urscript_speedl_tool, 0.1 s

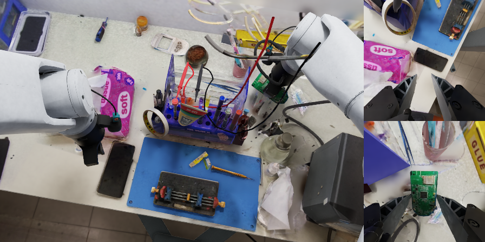R 266 725 409, -6 99 10, 60 -5 80, 55. L -203 650 206, 0 100 0, 20 0 -98, 32. Camera 790, 0 92 39, 100 0 0

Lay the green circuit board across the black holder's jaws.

speedl(in_tool([-0.011, 0.018, -0.054, -0.01, 0.02, -0.01]), a=5) # right
rq_move(119) # right
speedl(in_tool([0.000, 0.000, 0.000, 0.00, 0.00, 0.00]), a=5) # left
rq_move(155) # left
